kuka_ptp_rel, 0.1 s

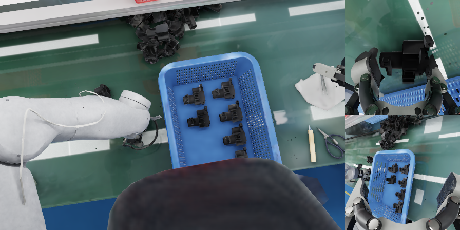R joints -88 -53 132 -118 -7 2 86, 391 -378 320, 69 49 -53, 19 -83 -52, 121. L joints -15 -83 55 -91 -149 23 26, 344 96 20, -1 0 -100, 87 -50 0, 75. Camera 189 14 1007, 19 -3 -98, -14 -99 0

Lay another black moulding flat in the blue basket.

L: PTP_REL {A1 -3.20, A2 0.95, A3 -0.72, A4 -2.56, A5 -0.68, A6 1.32, A7 0.39}
L: GRIP(33.6)
